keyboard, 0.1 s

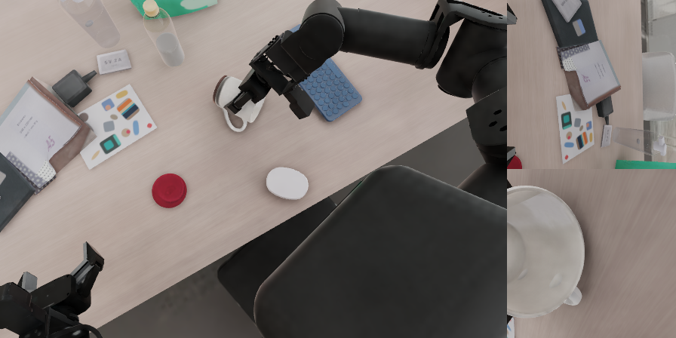R -43 788 319, -55 83 -5, -44 -34 -83, 85. L -357 626 -51, -38 58 72, 89 2 46, 107. Camera 833, 0 99 17, 100 0 0

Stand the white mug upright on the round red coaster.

R> a1 r6 w2 x41
